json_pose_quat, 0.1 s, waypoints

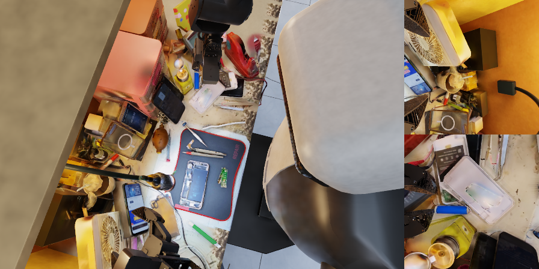R 317 -325 61, 12 -4 -99, 96 26 11, 25. L 374 232 243, 79 -11 -60, -15 -99 -1, 92. Camera 207 107 884, 6 -23 -97, -97 -25 0
{"right": {"position": [0.317, -0.325, 0.061], "rotation": [0.060, 0.608, 0.791, 0.022], "gripper": 0.025}, "left": {"position": [0.374, 0.232, 0.243], "rotation": [0.029, 0.893, -0.072, 0.444], "gripper": 0.092}}

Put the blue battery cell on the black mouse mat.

{"right": {"position": [0.322, -0.323, 0.054], "rotation": [0.062, 0.608, 0.791, 0.022], "gripper": 0.024}}
